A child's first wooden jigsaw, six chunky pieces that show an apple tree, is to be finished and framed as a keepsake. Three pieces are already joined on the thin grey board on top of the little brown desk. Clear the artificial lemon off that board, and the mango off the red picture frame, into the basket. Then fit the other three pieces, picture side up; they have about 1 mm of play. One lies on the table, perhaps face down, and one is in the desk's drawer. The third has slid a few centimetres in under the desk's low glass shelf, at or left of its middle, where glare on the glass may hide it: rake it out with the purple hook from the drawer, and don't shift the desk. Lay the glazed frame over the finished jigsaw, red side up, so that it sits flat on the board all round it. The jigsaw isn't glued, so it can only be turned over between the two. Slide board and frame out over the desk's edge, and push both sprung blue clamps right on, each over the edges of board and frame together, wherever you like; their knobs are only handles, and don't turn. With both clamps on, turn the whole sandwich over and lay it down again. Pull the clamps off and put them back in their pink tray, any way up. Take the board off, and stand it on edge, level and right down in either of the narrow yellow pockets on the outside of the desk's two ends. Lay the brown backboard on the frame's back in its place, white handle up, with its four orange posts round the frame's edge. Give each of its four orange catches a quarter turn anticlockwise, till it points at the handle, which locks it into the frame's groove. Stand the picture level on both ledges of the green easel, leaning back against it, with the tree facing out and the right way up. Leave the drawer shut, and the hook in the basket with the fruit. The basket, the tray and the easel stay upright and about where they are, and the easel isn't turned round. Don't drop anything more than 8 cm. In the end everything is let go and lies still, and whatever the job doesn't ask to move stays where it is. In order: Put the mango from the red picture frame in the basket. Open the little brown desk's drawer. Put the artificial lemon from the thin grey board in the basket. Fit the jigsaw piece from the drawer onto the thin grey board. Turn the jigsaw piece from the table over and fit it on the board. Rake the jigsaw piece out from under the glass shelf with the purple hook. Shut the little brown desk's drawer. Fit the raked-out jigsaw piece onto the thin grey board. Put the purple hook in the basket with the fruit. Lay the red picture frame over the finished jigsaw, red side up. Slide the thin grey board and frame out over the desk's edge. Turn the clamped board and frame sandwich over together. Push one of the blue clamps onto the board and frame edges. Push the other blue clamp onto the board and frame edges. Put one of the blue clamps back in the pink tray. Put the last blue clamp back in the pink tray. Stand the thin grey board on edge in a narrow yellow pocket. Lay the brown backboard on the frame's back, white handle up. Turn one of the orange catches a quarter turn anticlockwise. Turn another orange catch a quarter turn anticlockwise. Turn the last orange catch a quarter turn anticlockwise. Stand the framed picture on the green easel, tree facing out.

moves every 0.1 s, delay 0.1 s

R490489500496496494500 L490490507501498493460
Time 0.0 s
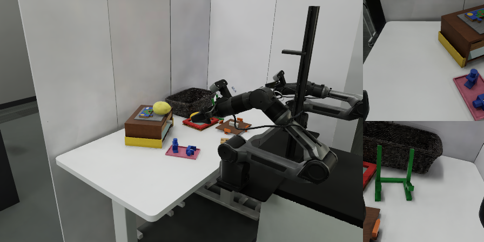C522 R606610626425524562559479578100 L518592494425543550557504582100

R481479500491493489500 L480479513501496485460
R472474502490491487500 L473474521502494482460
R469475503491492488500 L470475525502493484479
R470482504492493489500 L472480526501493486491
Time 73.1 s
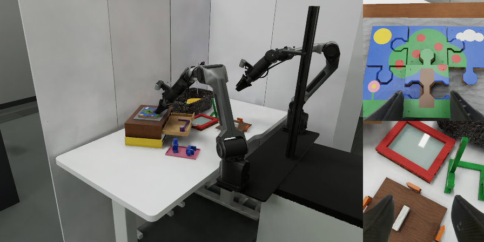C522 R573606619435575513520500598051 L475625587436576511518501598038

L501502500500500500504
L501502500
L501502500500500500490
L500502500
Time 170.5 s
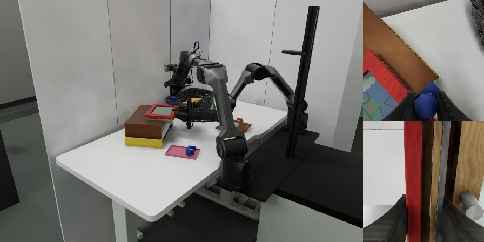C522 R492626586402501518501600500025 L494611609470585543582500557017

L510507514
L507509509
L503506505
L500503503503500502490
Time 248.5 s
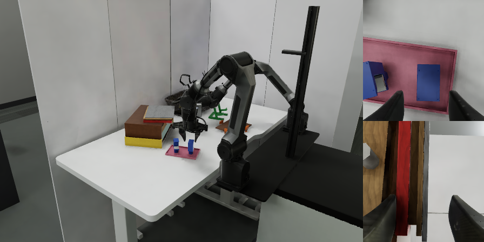C522 R491624595410502456499400498046 L512637538504591540599502485037

R497521496500499497500 L489456503517483502500
R500519496 L488456504518482502500
R500515496 L489457502517482502500
R500511496 L489458501517483502500
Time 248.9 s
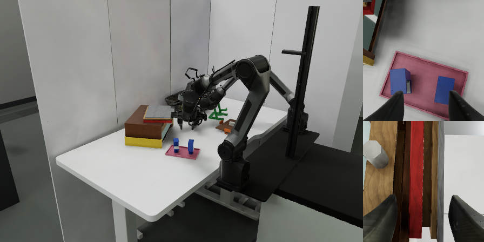C522 R490626595410502456498400499046 L508623539492583556600508503037

R500509496 L490459501517483502500
R500510496 L489458501518483502500
R500510496 L488457502519482502500
R500508496 L487456502519482503500
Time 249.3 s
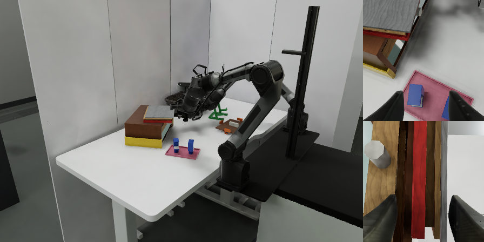C522 R490627595410503456498400499046 L506612540482573566598508518037

R500505497 L487456502518482503500
R500503498 L487459501517483503500
R500502499 L488462501516485503500
L489466500513488504500
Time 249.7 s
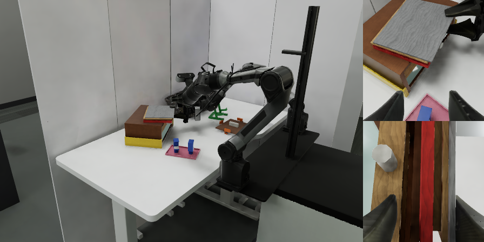C522 R490628594410503456497400499046 L502599540466558574592505539037

L492474500509492503500
L493477500508493503500
L494478500507494503500
L494477501508494503500
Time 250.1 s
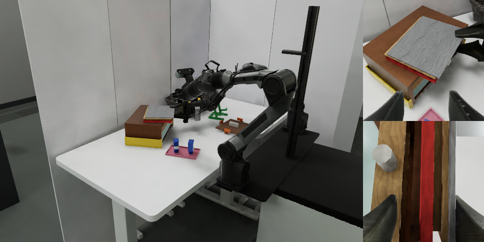C522 R490628594410503456497400499046 L500594541458552575588502547037

L494478500507494503500
L494478500507494504500
L494479500507495504500
L494479500507495504500
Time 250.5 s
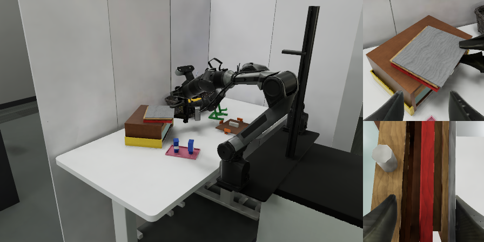C522 R490628594410503456497400499046 L499591541454548575585500552037

L495480500506496503500
L496483500505497502500
L496485500504498503500
L497487500503498503500
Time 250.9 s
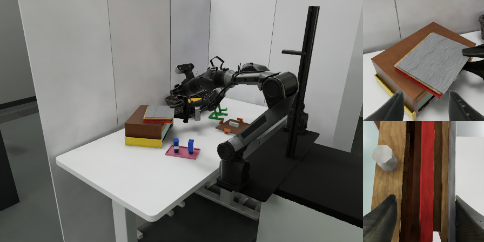C522 R490628594410503456497400499046 L498588541451545575584500555037

L497487500503498503500
L498488500503499503500
L497487500503499503500
L498489500503499502500
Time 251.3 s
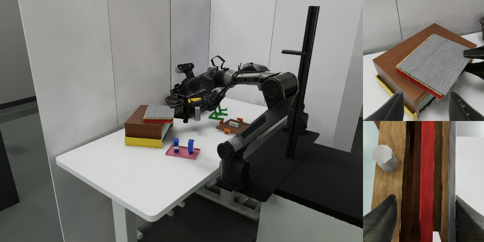C522 R490628594410503456497400499046 L498588541450544575583500555037

L499493500
L499497499
hold
hold
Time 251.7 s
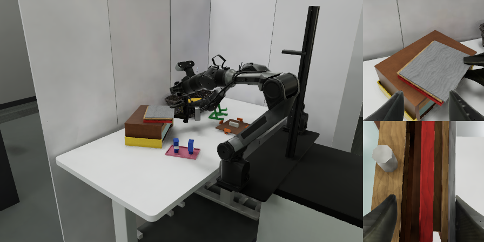C522 R490628594410503456497400499046 L498585541449542575583500556037

hold
R501502506
R502503511
R503502516
R504502518
R504502521
R504502523
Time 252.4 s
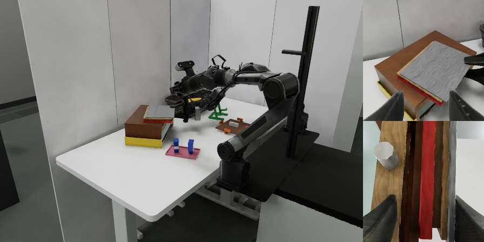C522 R490628595411504454497400497046 L498585541449542575583500556037

R504502524
R504502525
R504502520
R503502515
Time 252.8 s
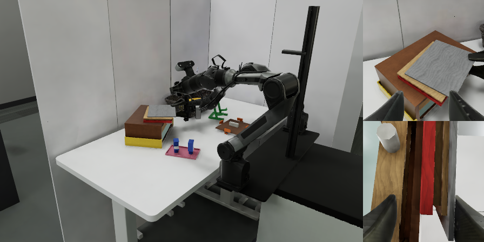C522 R491629599411504454497400497046 L498585541449542575583500556037

R502498511
R502493510499502499500
R502489509
R502485507
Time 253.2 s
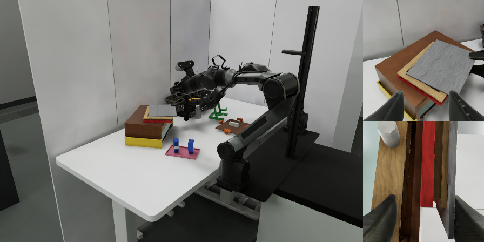C522 R491629600411504454497400497046 L498585541449542575583500556037

R502485507
R502486506
R506487507497500503500
R510487509497499504500
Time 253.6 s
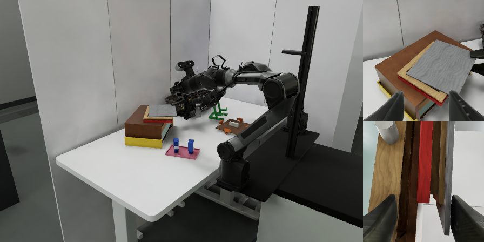C522 R491628601411507456494400496046 L498585541449542575583500556037

R511486510497499505500
R511484510497499506500
R511481508498499506500
R511476507498498506500
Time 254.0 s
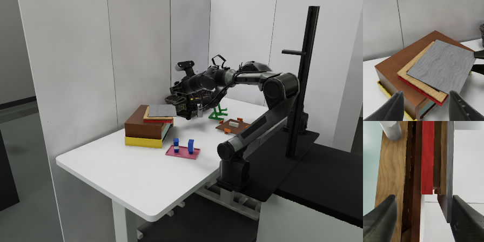C522 R494628603411505455495400499046 L498585541449542575583500556037

R508477505498498506500
R506479505498499505500
R505483504498499504500
R504485503498499504500
